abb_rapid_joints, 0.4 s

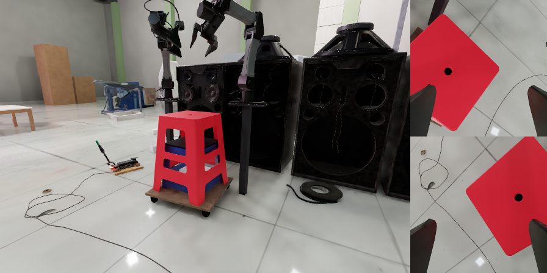R joints 157 82 93 -91 52 107, -193 -110 862, 20 78 -60, 75 -51 -41, 87. L joints -144 97 107 -83 -58 -98, -204 11 867, 37 -77 -51, -69 -60 40, 87. Camera -1141 -804 684, 80 55 -24, 57 -82 0
T_ROB_R: MoveAbsJ [157.0,81.7,93.5,-90.8,52.5,106.9], vmax, fine, tool0;
T_ROB_R: g_MoveTo 87.0;
T_ROB_L: MoveAbsJ [-143.7,96.8,106.6,-83.0,-58.0,-98.2], vmax, fine, tool0;
T_ROB_L: g_MoveTo 87.0;

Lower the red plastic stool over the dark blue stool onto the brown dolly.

T_ROB_R: MoveAbsJ [159.4,79.7,84.1,-80.4,50.4,87.9], vmax, fine, tool0;
T_ROB_L: MoveAbsJ [-142.0,92.2,94.8,-68.3,-50.5,-70.6], vmax, fine, tool0;
